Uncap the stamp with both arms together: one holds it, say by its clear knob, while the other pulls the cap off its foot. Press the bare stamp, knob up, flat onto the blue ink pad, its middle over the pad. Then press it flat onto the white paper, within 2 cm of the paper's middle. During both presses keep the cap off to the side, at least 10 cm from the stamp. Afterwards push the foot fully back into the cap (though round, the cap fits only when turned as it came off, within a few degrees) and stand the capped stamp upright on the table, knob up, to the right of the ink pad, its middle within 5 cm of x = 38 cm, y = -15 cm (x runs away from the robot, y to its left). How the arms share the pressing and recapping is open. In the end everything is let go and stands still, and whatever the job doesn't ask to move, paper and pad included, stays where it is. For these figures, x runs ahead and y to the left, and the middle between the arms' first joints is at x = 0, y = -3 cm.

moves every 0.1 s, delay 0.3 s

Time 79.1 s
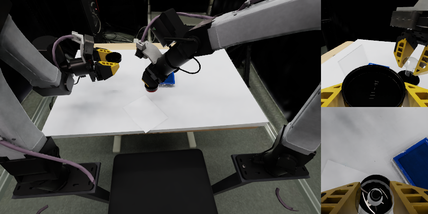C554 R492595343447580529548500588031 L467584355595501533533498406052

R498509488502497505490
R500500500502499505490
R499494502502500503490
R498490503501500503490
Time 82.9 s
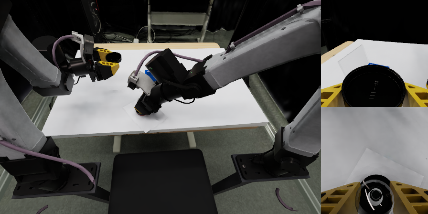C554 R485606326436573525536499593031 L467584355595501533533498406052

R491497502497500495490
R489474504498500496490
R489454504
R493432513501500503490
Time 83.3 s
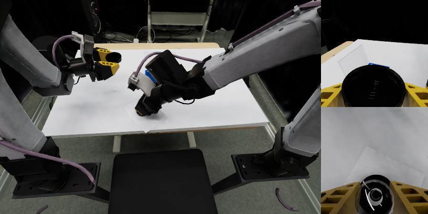C554 R485607326439575524536500593031 L467584355595501533533498406052

R492411523504500508490
R493395537507499513490
R496387548508499516490
R502391550508498515490
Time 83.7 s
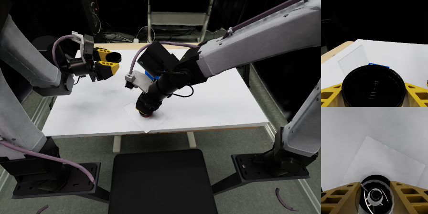C554 R488605326450585518536502593031 L467584355595501533533498406052

R506397547508497513490
R506401544508496512490 L515501498
R506406543508496511490 L529503497
R503425536507496509490 L550504495
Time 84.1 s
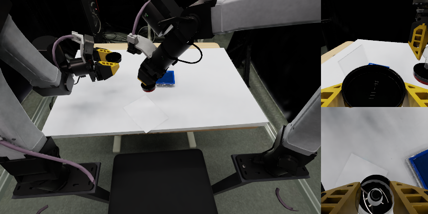C554 R491580342448583520539503592031 L467584355595501533533498406052

R503442528505496508490 L563505495
R499459515505496507490 L563504501
R497467508505496507490 L556504509500496500490
R497475502505497506490 L544505516499495501490
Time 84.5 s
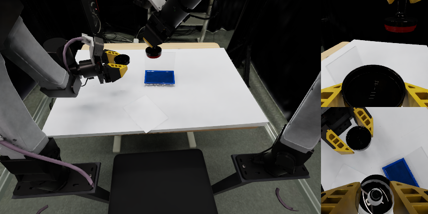C554 R495561353445581522539502592031 L477585353595502530530497405052

R497479502504498506490 L536504521500495501490
R498485502504498506490 L522499518501495500490
R498492502504498506490 L513498513502497500490
R501499500503499504490 L507497508
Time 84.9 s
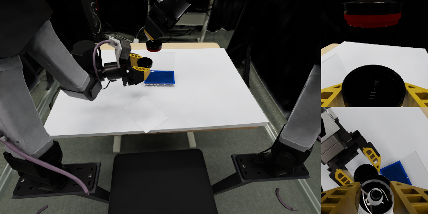C554 R495558355444580521537502593031 L495586353596503529529496405052

R503499499503499504490 L507496506
R502492500504499505490 L507494504
R503487499505499506490 L507491504
R502478499505499506490 L507490504503501500490
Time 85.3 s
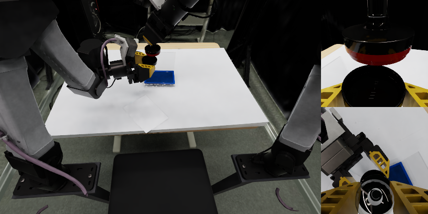C554 R494564356443580520536502593031 L497586355594503533533496406052

R502473498505499506490 L508487503505501499490
R501468498506499507490 L508487503505501499490
R501468498505499507490 L508487503505501499490
R501468498505499507490 L508487502505502499490
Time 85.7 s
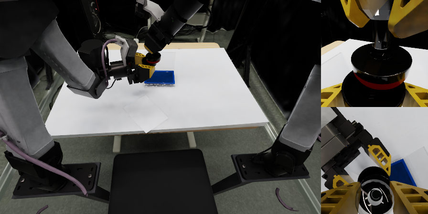C554 R494570356444581519536503593031 L497587356594505534534494406052

R501467498506499507490 L508487502505502499490
R500469498505499507490 L507489501504502499490
R500475498504499506490 L505493500
R498485498502499504490 L502498499
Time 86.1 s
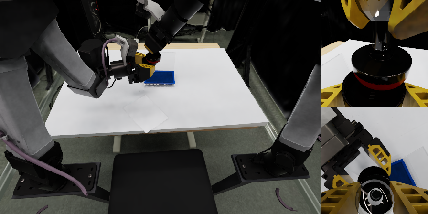C554 R494569357444580520537502593031 L497586356594504534534495406052

R499496500
R499501502
R499502502
R499501503
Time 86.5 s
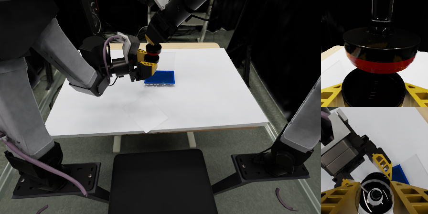C554 R495561356439576523536501593031 L499584356594502533533497406052

R499501502
R499501502
R499501502
R499501502
R499502502
R500503502
R500504501
R500504501
R500504501 L502500500
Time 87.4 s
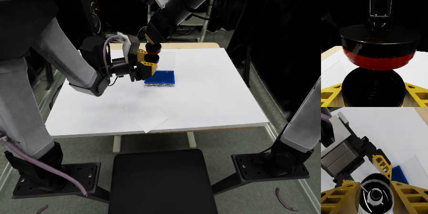C554 R495561356439576523536501593031 L499584356594502533533497406052

R500504501 L504500500
R499504500 L503499500
R500503500 L503498500
L503495500
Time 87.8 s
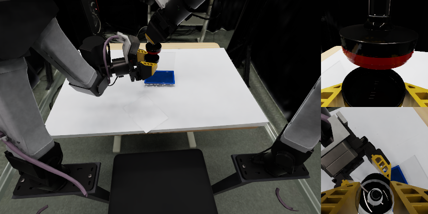C554 R495561356439576523536500593031 L499584356594502533533497406052

L503492500
L503490500
L504488500
L504488500
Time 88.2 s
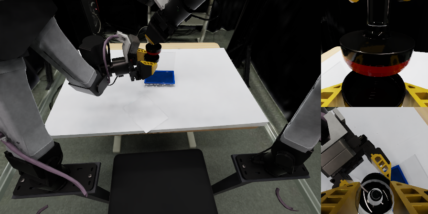C554 R495561356439576523536500593031 L499583356594502533533497406052

L504489500
L504485500
L504482501
L504479501504500499490
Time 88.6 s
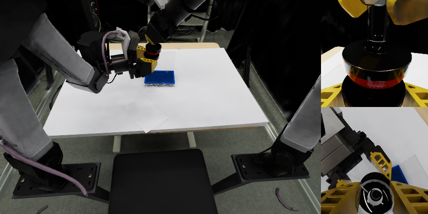C554 R495561356439576523536500593031 L499581356594503533533496406052

R500502499 L505476501505501499490
R501503499 L505476501505501499490
R501504499 L505477502506501498490
R501505499 L505478502507501498490
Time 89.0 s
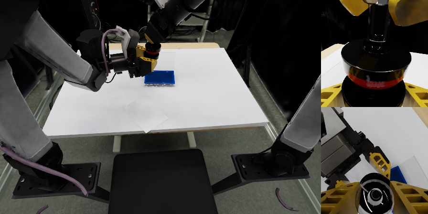C554 R494561357439575524536500593031 L499580356594506534534493406052

R501505499 L506478502507501498490
R501504499 L505478502507501498490
R501504499 L505478502507501497490
R501504499 L505479501507501497490
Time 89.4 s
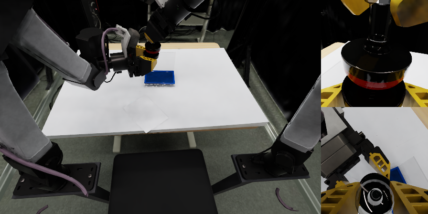C554 R494560357439575524536500593031 L499580356594507534535492407052

R501505499 L504480501506501498490
R502507500 L502487501503501499490
R502509499
R502509499 L500502499
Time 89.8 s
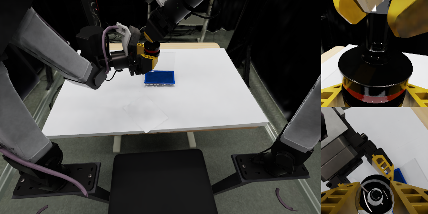C554 R494559357438574524536500593031 L500576357594504534534496406052

R501509499 L500502500
R501509499 L500502500
R501508499
R501508499
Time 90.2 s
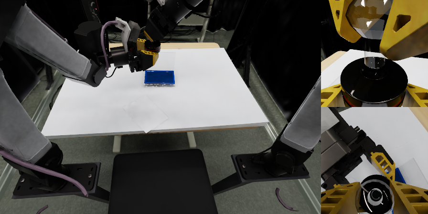C554 R494559357438574524536500593031 L500574357594503534534498406052

R501507499
R501507499
R501507499 L500501500500500499514
R501507499 L500501500500500499513
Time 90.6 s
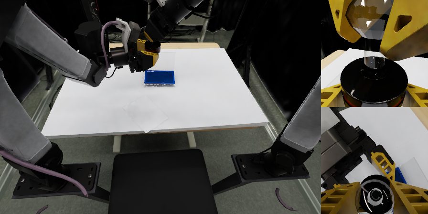C554 R494559356438575524536501593031 L500575357594504533533497406052

R501507499 L498502500500500499526
R497492501 L495518499494498502515
R496484502503500504490 L484521494493498502512
R496484502503500504490 L475522490493498502505
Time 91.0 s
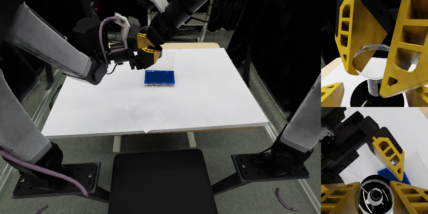C554 R496565356442579521537502593031 L501570357595499531531502405072

R509493507503504504490 L464523485493498502508
R522503511503507503490 L459527481492499503506
R543519514502513502490 L463529480490500503507
R558523519502518502490 L469530479490501503505
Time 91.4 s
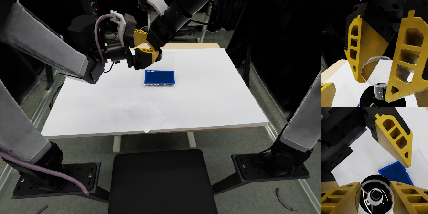C554 R495565357441578522537501593031 L495568356595497533533505406086

R565522522502521502490 L482529482490501502500
R564522521502521502490 L491529486490501502500
R561524520502521502490 L496529489490500502500
R560527519502521502490 L495529491490499502500
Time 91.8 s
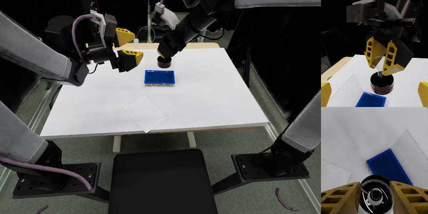C554 R507577361444578529547501588031 L486568354594498533533505406093

R548529515502517501490 L495528492490498501500
R536531510501514501490 L495529492490498501500
R520528505501509501490 L496524495492498501500
R511529502500506501490 L497517498494499501500
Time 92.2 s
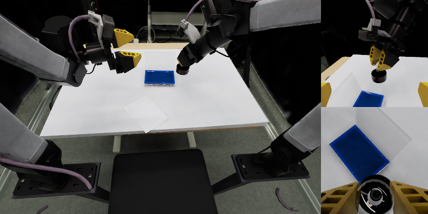C554 R526590368451577540564501577031 L485569352595498531531505405093

R506527501499504501490 L498512500496499501500
R506526499498504500490 L499510501497499501500
R506520500498503500490 L500507501
R505515501499503500490 L500503501
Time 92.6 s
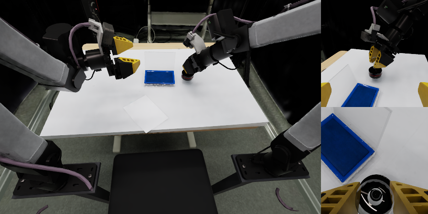C554 R531599370453575546570499572031 L484573350595501532532499405093

R505510501
R505507501499503500490
R506506500498503500520
R506505499498503500520
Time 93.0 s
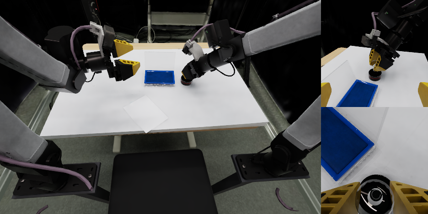C554 R531605370453576546570500571031 L484575350595502532532497405093

R506503499498503500537
R506501500498503500521
R511488495499503500524
R516475490499503500515
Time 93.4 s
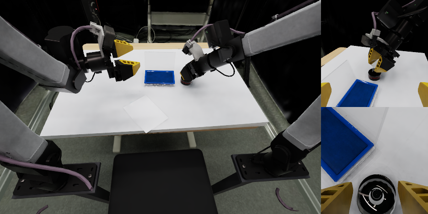C554 R531605370453575546570500571059 L484575350595502532532497405093

R520453487501503501518
R521435488505502503511
R517434493507501503506
R511436499508500504500
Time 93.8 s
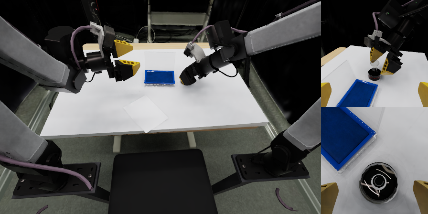C554 R534604366456580542571502571085 L484575350595503532532497405093

R504452504507500504500
R501466506507500504500
R500477506505500504500
R501481505504500503500
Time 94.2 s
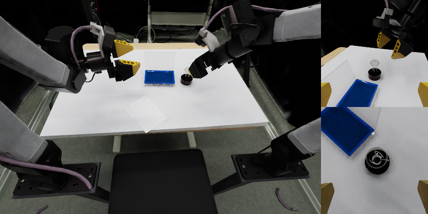C554 R540589361457580543572501570093 L484575350595503532532497405093

R500481505504500503500
R500480505505500503500
R500482505505500503500
R500486503503500502500
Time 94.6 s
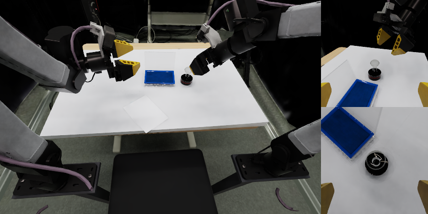C554 R540588361457579543572501570093 L484575350595503532532497405093

R499493502
hold
hold
R500502499
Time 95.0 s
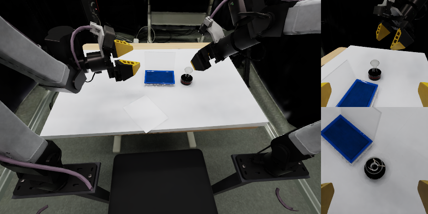C554 R540583362455576546572500570093 L484575350595503532532497405093

R500502499
hold
hold
hold
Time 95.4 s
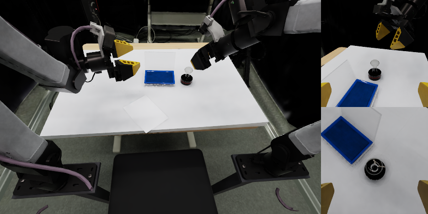C554 R540583362455576546572500570093 L484575350595503532532497405093

hold
hold
hold
hold
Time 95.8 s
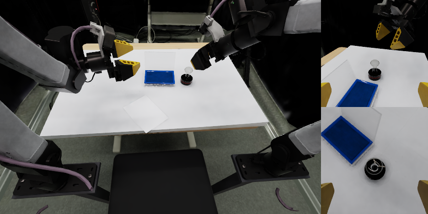C554 R540583362455576546572500570093 L484575350595503532532497405093

hold
hold
hold
hold
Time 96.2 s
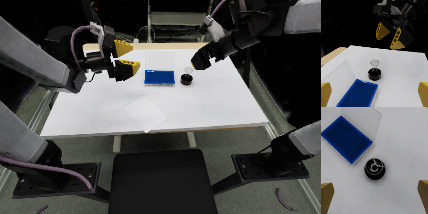C554 R540583362455576546572500570093 L484575350595503532532497405093

done
